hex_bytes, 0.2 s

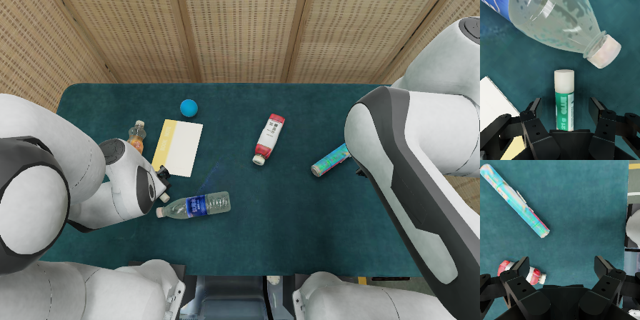R 264 537 227, -2 100 0, -10 -1 -99, 85. L -287 831 221, 0 100 1, -69 0 -72, 62. Camera 856, -1 93 37, 100 1 0

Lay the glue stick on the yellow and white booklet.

800800800800800800005800800800800800800454
